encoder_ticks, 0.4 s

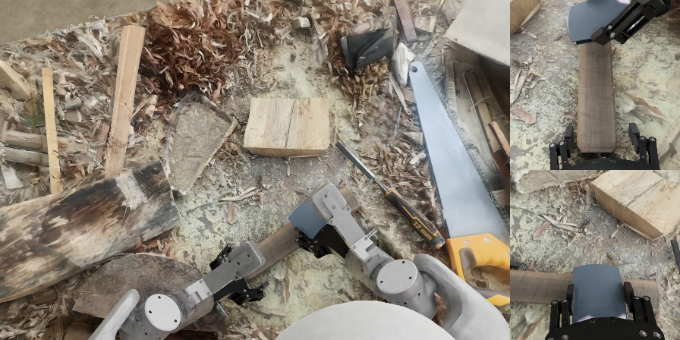R joints -26 26 -28 -126 14 47 -11, 306 -81 70, 62 30 -73, 48 -87 5, 59. L joints 9 44 42 -111 -9 26 -22, 256 50 16, 29 -63 -72, -91 -42 0, 69. Camera 118 67 1164, 26 -5 -96, -20 -98 0
1751,2341,1734,618,2210,2579,1920,59,2147,2550,2527,785,1941,2347,1800,69

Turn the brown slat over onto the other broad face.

1751,2342,1736,616,2210,2575,1920,19,2146,2548,2526,780,1938,2343,1798,70
